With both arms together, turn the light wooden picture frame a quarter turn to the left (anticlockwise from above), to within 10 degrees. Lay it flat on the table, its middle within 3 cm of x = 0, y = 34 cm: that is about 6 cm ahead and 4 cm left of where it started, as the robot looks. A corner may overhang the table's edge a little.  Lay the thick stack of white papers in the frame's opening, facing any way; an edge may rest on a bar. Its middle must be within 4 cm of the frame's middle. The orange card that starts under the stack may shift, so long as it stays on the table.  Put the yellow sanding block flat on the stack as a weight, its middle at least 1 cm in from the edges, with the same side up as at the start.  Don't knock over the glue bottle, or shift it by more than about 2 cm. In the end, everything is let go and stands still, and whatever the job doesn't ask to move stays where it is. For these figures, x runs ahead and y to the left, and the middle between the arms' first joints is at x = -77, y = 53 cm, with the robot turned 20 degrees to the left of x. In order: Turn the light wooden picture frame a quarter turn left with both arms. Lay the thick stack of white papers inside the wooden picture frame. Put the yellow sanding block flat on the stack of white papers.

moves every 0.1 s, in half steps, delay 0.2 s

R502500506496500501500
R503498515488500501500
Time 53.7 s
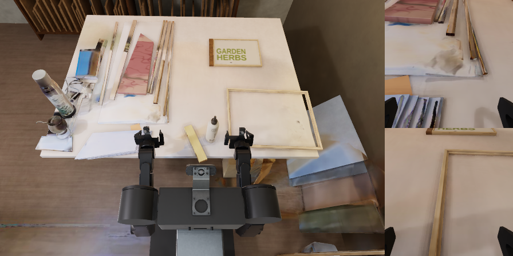C561 R569780400499536593600499501099e581792285 L455782401498537593600497503099e446792284

R509490538477500501488
R512480557471498503488
R519478577463498503482
R522488582455500502489
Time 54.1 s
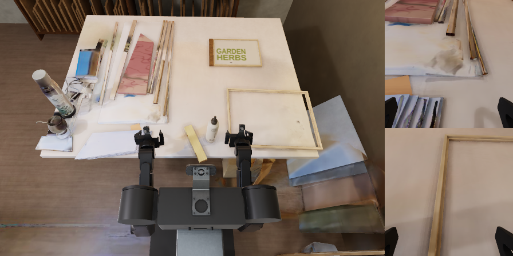C561 R569781404498552585600501502087e582791295 L455782401498537593600497503099e446792284

R515496592453502503485
R506502593453500503491
R494518594454500500487
R486526597456502499492
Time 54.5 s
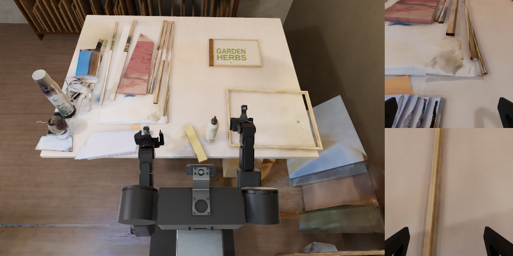C561 R573779419497577564600503500066e584784321 L455782401498537593600497503099e446792284

R479534597456504499489
R471538595457504498494e484410618
R462542579464500498494e479416600
R466542564471500496500
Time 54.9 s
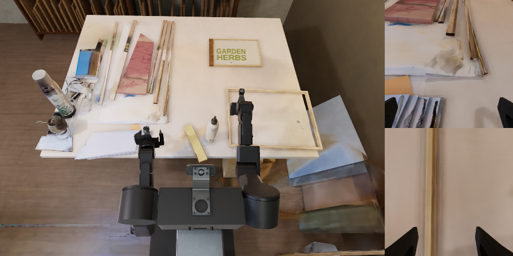C561 R572782436500590544600502497053e583772342 L455782401498537593600497503099e446792284

R474536540477502499500
R479530522484500499500
R488514511493500500500
R493504505
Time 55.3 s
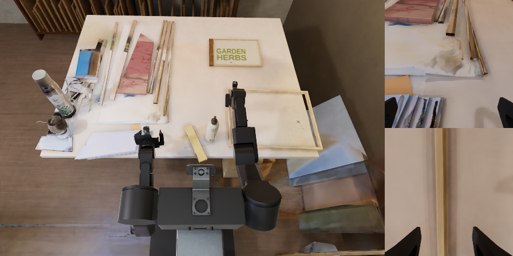C561 R567788448501596527600501496049e580759357 L455782401498537593600497503099e446792284

R495498503
R493496505
R493494505
R493494505
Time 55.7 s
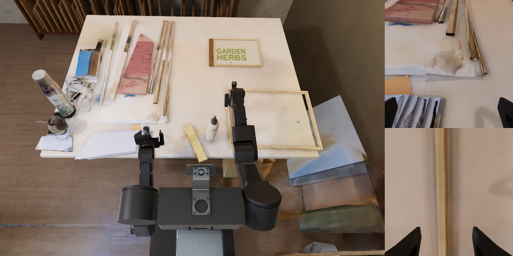C561 R567789448501597525600500496049e579758358 L455782401498537593600497503099e446792284

R493494505
R493494505
R493494505
R493494505
R493496505
R492496503
R493500500
R496500501
R496500501
hold
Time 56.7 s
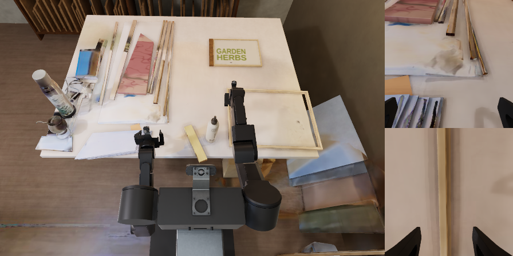C561 R566789448501597526600501496049e579757358 L455782401498537593600497503099e446792284

hold
R496500501
hold
hold
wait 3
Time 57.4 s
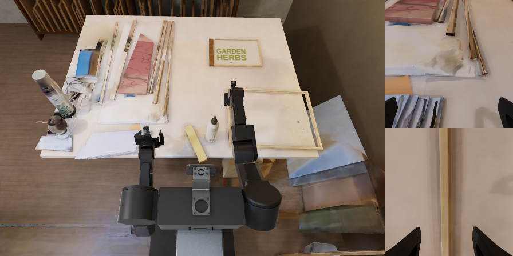C561 R566789448501597526600501496049e579757358 L455782401498537593600497503099e446792284

R500510500
R498518501
R498540501 L507496503502504503500
R497556502 L515490507505510507500
R496568498 L535480515510522515500
R497568495 L547472519513530523500
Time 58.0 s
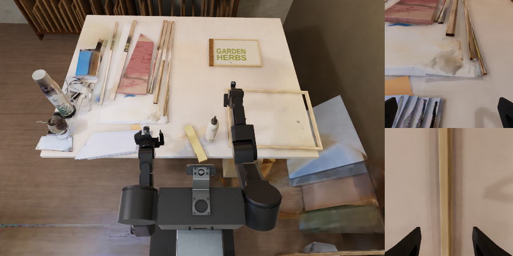C561 R566793450501596527600500495049e578757358 L455782401499537593600498501099e445792284

R497550495 L556462529518538529491
R497534495 L564456536520542532491
R497518499498498501460 L564458536521544534491
R497510499500498500460 L564460536521544534500
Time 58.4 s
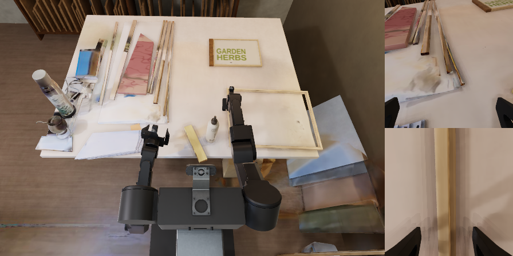C561 R566804450501597526600500495049e577757359 L469775405520526594595517475090e436790291

R499510498500500500464 L561464536519542535493
R498514497498500501484 L562462537520542532495
R497512495498498501484 L564460536520542532493
R497514495498500501484 L562462537521540534500
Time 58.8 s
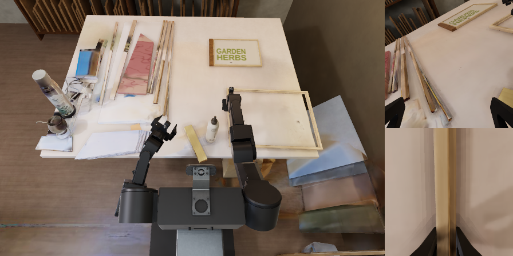C561 R566804450502596526600500496016e577757359 L484765411545518587577542451081e426783306

R497500495 L560462539523540533493
R497486495 L560464539523540530500
R495452489502498503490 L558464538526540528494
R496422483505498504490 L558466538528540527500
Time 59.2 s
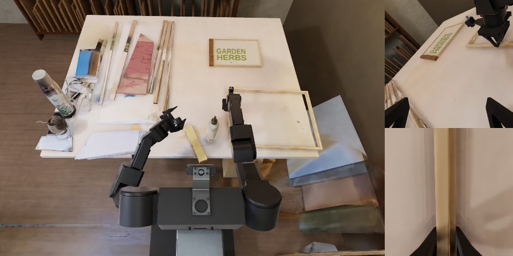C561 R566804450502597526600500496016e577757359 L497757416565516575552562441074e422775322

R499396474515498507490 L556468539529538524495
R500384461520498511490e532538461 L556466539529538521500
R505378443525498512490e648474471 L558466538531538517495
R517380430523498506490 L562466537532538515500
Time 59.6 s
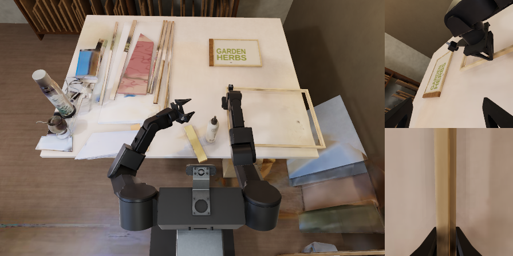C561 R561788443494596526600507498016e585758355 L513748421585512552519584449067e421761342

R531382411520494491490e702380487 L567468537532538515495
R505366409521490495490e651376491 L575464536533540513500
R474362413519488499490 L575460536533542513495
R452372409513486505490 L570464539533540513500
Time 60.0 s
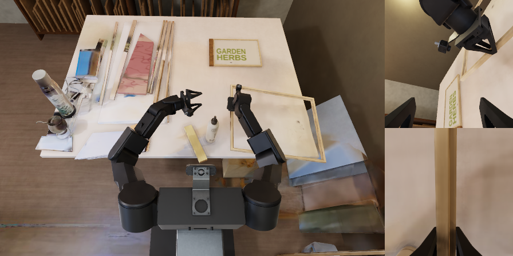C561 R566768428490593535599513492016e610745352 L525740426596510527498596470061e427746357

R461386408509490503490 L569468540531536513495
R477390409506496501490 L568470538529536514500
R481404423504496499490 L557476536525530512500
R477420435504492499490 L547478536521522510500
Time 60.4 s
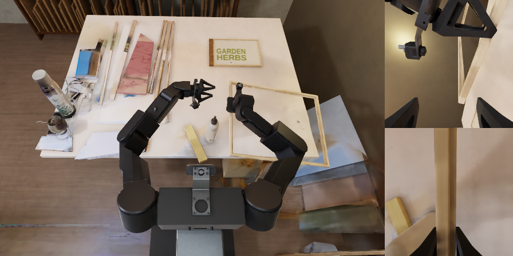C561 R557746412484591538598520495016e621723354 L539731430599514499486599499055e440730370

R484454453 L526492528513512508500
R496472469502498499490 L517500522507504507500
R502488482 L506502513
R505496489e508482494 L505500507
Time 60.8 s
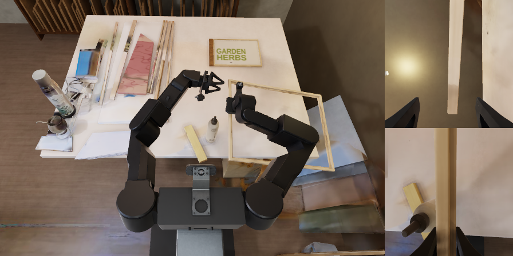C561 R553735403483590539598520497016e623708356 L546728434598519489483598513055e452721375

R504498492 L506498501
R508496494 L507498500
R505494497 L507496500
R505496497 L507498500
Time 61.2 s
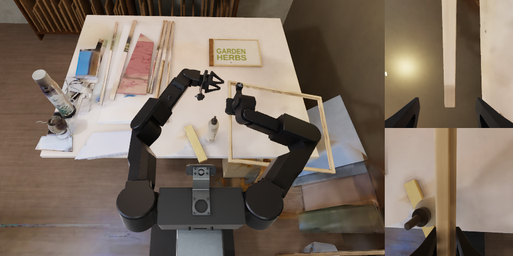C561 R552735402483591538598520497016e623705356 L545728435597519489482598513055e453720375

R505496497 L507498500
R507496495 L507498500
R505496497 L507498500
R505496497 L507498500
R503496498 L507496500
R503496498 L507496500
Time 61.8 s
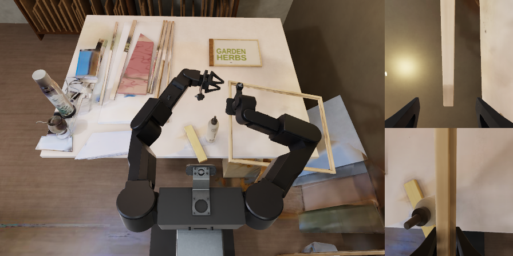C561 R553735402483591538598520497016e623705355 L546728435597520489482598513055e453720375

R503498498 L504496499
R503498498 L503498501
R504498499 L503498501
R504498499 L504498499
R504498499 L503498501
L503498501
L503498501
L503498501
L504498499
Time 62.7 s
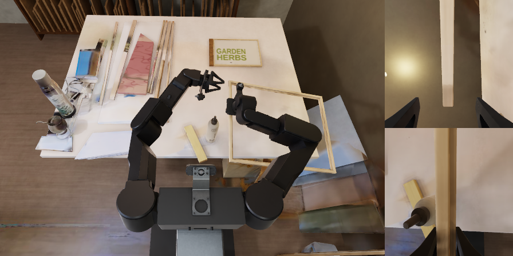C561 R553735402483591538598520497016e624705355 L546728435597520489482597513055e453719375

L504498499
L504498499
L504498499
L504498499
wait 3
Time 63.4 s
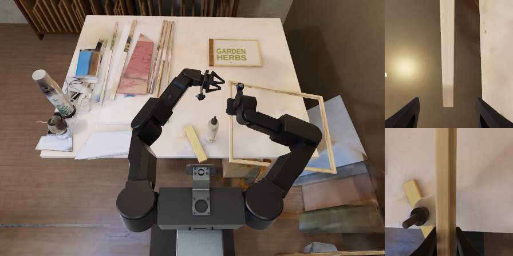C561 R553735402483591538598520497016e624705355 L546728435597520489481597513055e454719376

hold
L507502500
L516502499
L538506496
Re503478498 L556508493
Re505474497 L562512491
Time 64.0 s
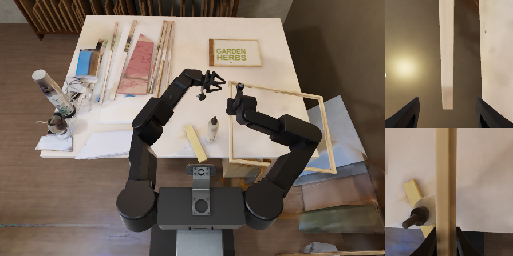C561 R553735402483591538598520497016e624704355 L549728435597520489481597513055e457719376

R503496498 L558512492
L538510498
L520506501
Re502478496 L507502503499500498460
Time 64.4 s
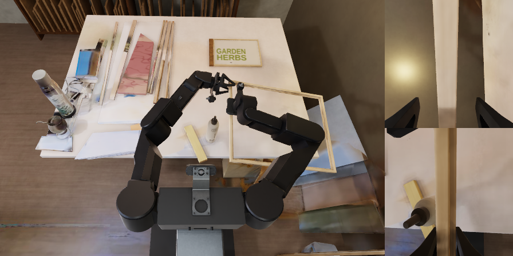C561 R553734402483590539598520498016e625701354 L561730433597520488482597513055e464719376

Re502474496 L499502503499500498460
R504494502 L501502502500500500460
R503498505 L500498500500500500480
L502500499500500500488
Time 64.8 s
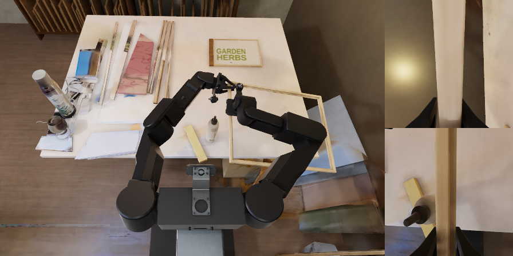C561 R553735401482591538598520498016e625699354 L562731433597520488482597513017e466719376

L502500499500500500488
R502500503500496500490e507486493 L498498501500496500488
R503498505501494502490e509486489 L495496503502494499490e484494501
R507492507504484499490 L486488505505486497490e461502500
R504496509506476498490 L475486505507480500490
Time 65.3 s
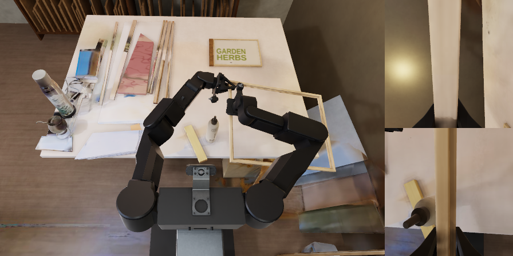C561 R554735402482590539598520500016e627697352 L563731434598520491481597513013e465719376

R503494512509466499490 L463480503509470499490
R508496512509460499490 L458478502511464498490
R510498510509454499490 L457482493512460497490
R509498513512450499490 L452482490514456495490
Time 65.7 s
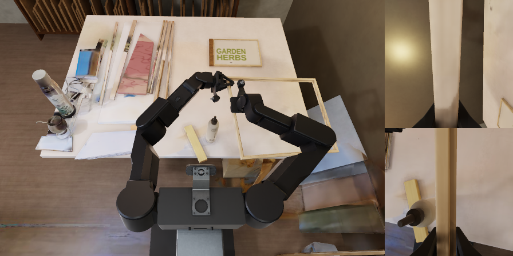C561 R557732405474588541596518523016e632697346 L558726438597520516478596515013e456720375

R509498513512450499490 L451482482514454495490
R510498515512450499490 L454480476514454495490
R510496518512450499490 L456480472514454495490
R510496518512450499490 L459478468514456495490
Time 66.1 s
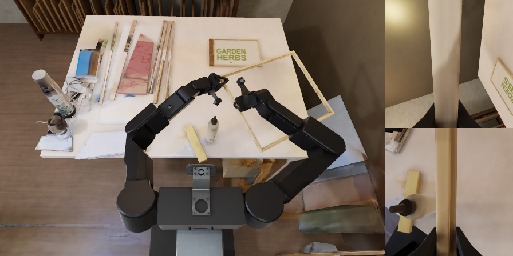C561 R559731408462585538583513554016e637697340 L550722439587516547474595515013e446726373

R510496518512450499490 L464482462514456495490
R511496516512450499490 L466482458514454495490
R512498518511452498490 L474484455512454497490
R515498521511452498490 L476488458512452497490
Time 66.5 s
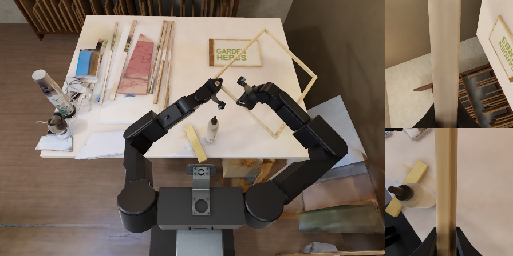C561 R562728410449582528553504585016e638698339 L541717434560507579469594515013e446735370

R515498521511456498490 L483490458512456497490
R515502521508460497490 L486492459511458495490
R511500519506468498490 L492492464509468496490
R509498520506474498490 L491494472507474495490
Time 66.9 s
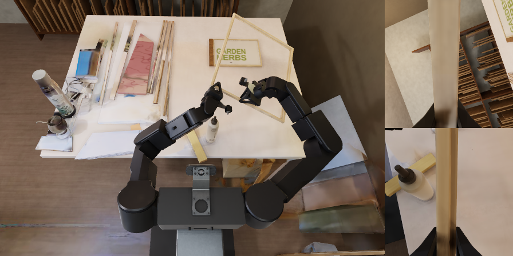C561 R565728412443581518524496597016e635698343 L538715427534500594465593512013e454743368

R506498515504484499490 L495498479502484496490
R504498509504490499490e488482511 L495498486502490496490
R502500506e493484505 L496500491e500502500
R503500505 L497502492e496500501
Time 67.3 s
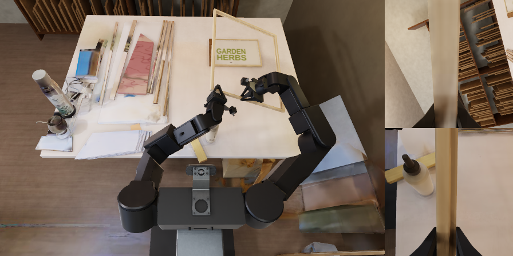C561 R566727414441580510506492599016e631697348 L537714423516495599463592510013e463748366

R498502504 L495504496499500498540
R498502504 L495502496499500498540
R499502503 L495502496499500498533
R499502503 L493504497499502498513
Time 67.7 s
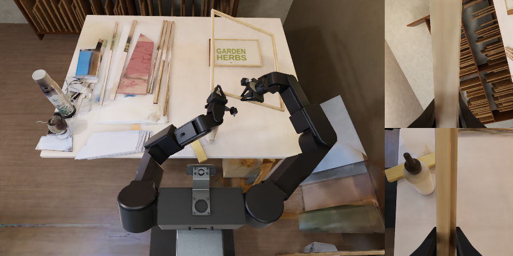C561 R566727414441580510505491600016e631696348 L537714422514495599464593510039e464748366

R498502504 L496504498
R498502504 L495504496
R498502504 L497504495
R498502504 L495504496
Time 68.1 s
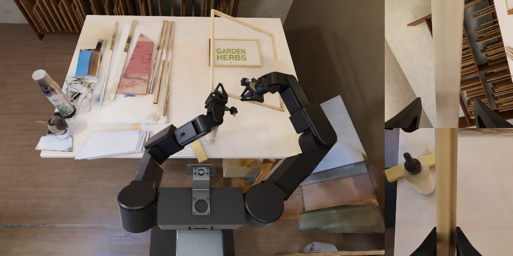C561 R566727414442581510505491600016e631696348 L537714422514494599464593510051e464748366

R499502503 L495504496
L495502496
L498502497
hold
L497502499
L497502499
L497504499
L497504499
L497502499
L496502501
L497502499
L497504499
L497504499
L497502499
L497502499
L497502499
L497504499
L497502499
hold
L495502489
L493504476
L481508458497500495500
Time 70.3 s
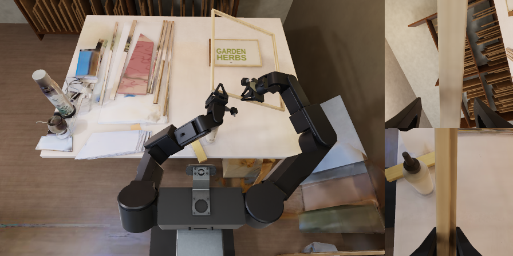C561 R566727414442581510505491599016e631696348 L537713421515494599465593511051e464749365

L471518447493500493500
R509510496499500498490 L448524456485498486505
R520520494 L431524470481498479505
R545544484495502493490 L402528495477494470507e454552458
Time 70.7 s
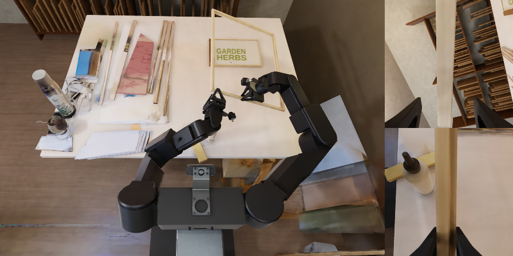C561 R566727414442581510505491599016e631696347 L532716413515499599468595506053e462755361

R571566476496504491490e532518466 L386538510472492466506e444550454
R593586465495506489490 L363540526471486469508
R593596458494504487490 L371542523466488465506
R580602457493502486490 L372542522466488465508
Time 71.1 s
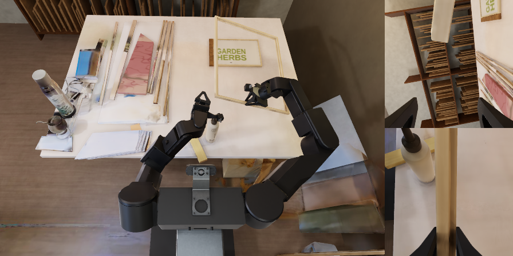C561 R578739411447584510506492600016e635700343 L513722414514515598490599486061e456764353

R565596457493500490490 L370540526469488465506e458528461
R558598458495500489490 L372544525467488467508e450520466
R555598460497502488490 L359556531464482472506
R547602456495500486490 L368564530464480469507
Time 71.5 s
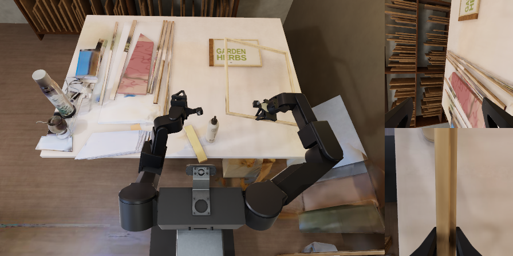C561 R591758404456590507505495600016e640708337 L495727416518530594512594467069e452771346

R536600453494498487490 L379566522464480469505e439510467
R527596457495496489490 L382572515465476471505e423506463
R525596459497498488490 L374576514465470478500
R513584467497498492490 L393582503465468473500
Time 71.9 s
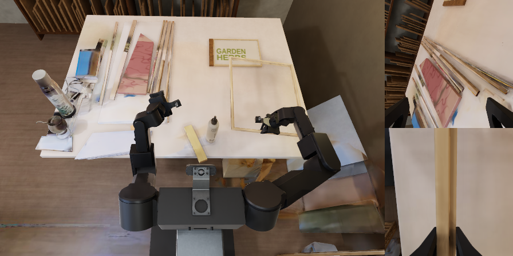C561 R604783395469595503505498600016e642721330 L470736421516548586539577450076e443773341

R504572473497496495490e498528489 L402580499467464474500
R492552488e494512502 L405582492467462474500e449510455
R495538493501498497490 L407584489469460475500e441506453
R494532495 L399590484465460485500
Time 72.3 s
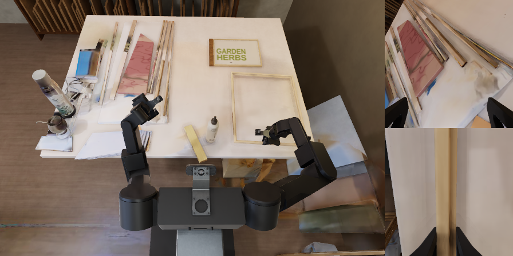C561 R608797389474597501505501600016e642728326 L454747421510560579563558448077e437775335

R489530495 L415588486466458479500
R487520499 L416582487470458477500
R490514500e498488511 L406586480467460484500
R493508497e501480512 L406586480468458481500e408464459
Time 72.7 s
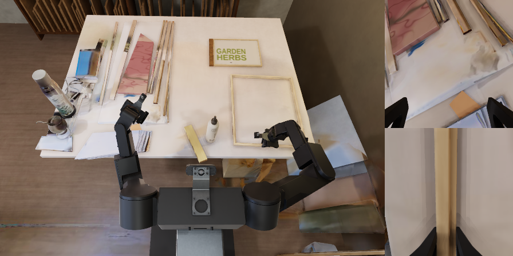C561 R608803389475597501504500600017e641729327 L435762418499575566587532464077e425775327

R500504493 L412586481466460482500
R503502493 L410586479466462482500
R503502493 L414584481466460479500
R503502493 L422574481471464483500e456466489
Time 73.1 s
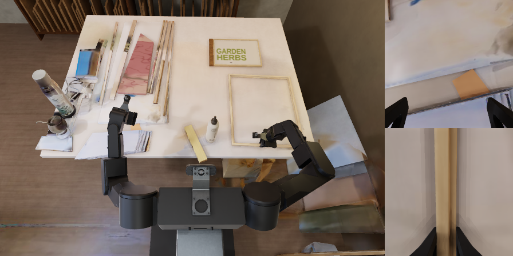C561 R606804390474597502504499600016e641728328 L419775416497587550598512486077e412769322

R503502493e503482505 L428562484476472490500
R503502493e503478508 L452540487483480492500
R505502494 L468530493488486494500
R503502493 L479510498494494499500e477478499
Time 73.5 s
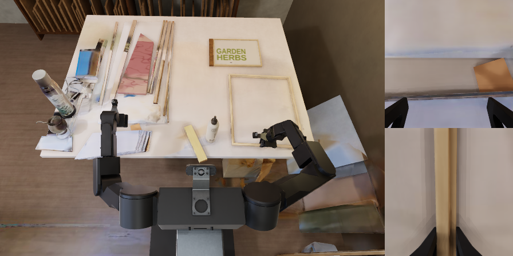C561 R606804390474597502504499600016e641727328 L409786413498593536600501504077e406765320

R503502493 L483500500e478480500
R503502493 L482496498
R503502493 L488498501
R503502493 L488498501
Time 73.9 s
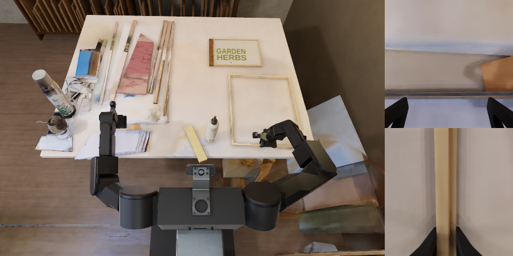C561 R606804390474597502504500600016e641726329 L408789412499595532600499507077e404763320

R501502494 L488498501
R501502494 L488498501
R502502496 L488496501
R502502496 L492498498
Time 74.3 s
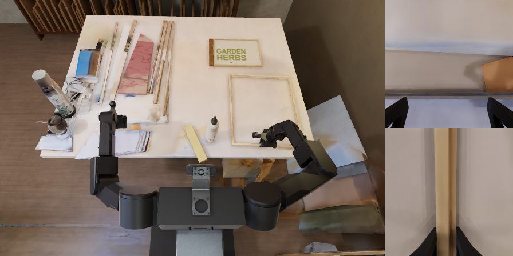C561 R606804390474597502505499600016e641726329 L407789412499595532600499507077e404763320

R502502496 L494498499
R502502496
R502502496
R502502496
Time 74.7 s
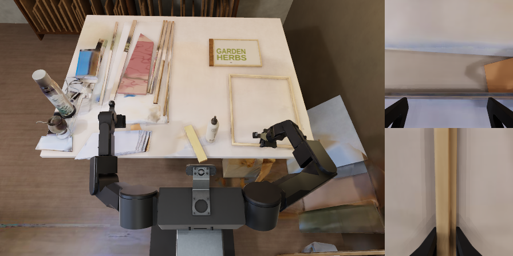C561 R606804390474597502505499600016e641725329 L406789412498595532600500508077e403762320

R502502496
R502502496
R502502496
R502502496
R502502496
R502502496
R502502496
R502502496
R502502496
R502502496
R502502496
hold
R502500499500500500532 L500510500
R502498499500500500532 L501518502
R502498499500500500527 L502542499
R498498504500500500508 L505564497e488494489
R496488505 L510576490e487494487
R495476503 L503582476491502501500
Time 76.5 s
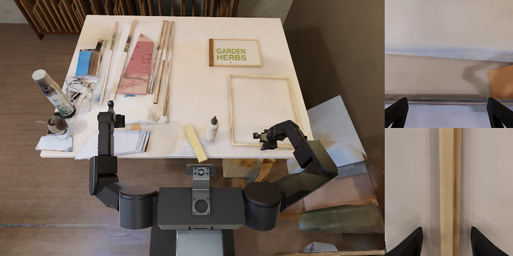C561 R607804389475597501504500600046e642724329 L406792415499593536600498509077e403762320

R495448506e510462500 L501562466493500500500
R498424508e514448495 L506542459
R502422511 L511524456
R497436507 L511518449e477496455
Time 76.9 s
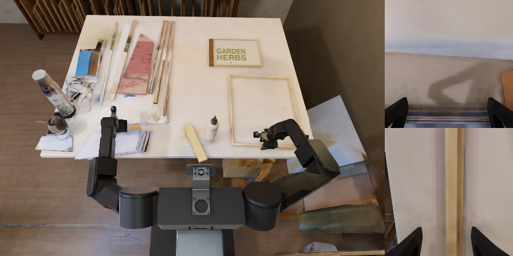C561 R607799388474597499505502600047e642722329 L406801413498594534600499508077e401762318

R492460503 L510518452e474488462
R493472505 L507518461495504503500
R493484505 L516506477
R493490505 L515494483
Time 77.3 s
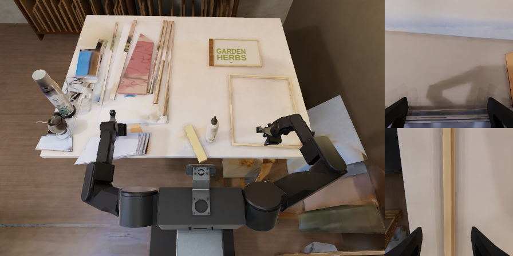C561 R608788389475597500505501600047e644715328 L405801407497594535600500509078e398761313

R495492503 L510462490e476470500
R495492503e501484504 L507434495498504501500e466454507
R495492506e501482504 L500424493503510515500
R499492506 L507424495512512518500
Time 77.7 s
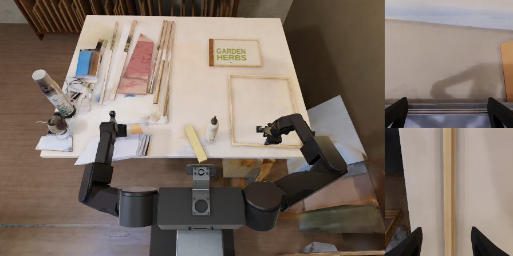C561 R607788388475597500505501600047e644714328 L405797403497596529600500509078e395757311

R496494505 L507454468512518528494
R496496505 L499474450513522540494e453448452
R496494505 L498502423510526546491e448440434
R496494505 L496508413510530554495
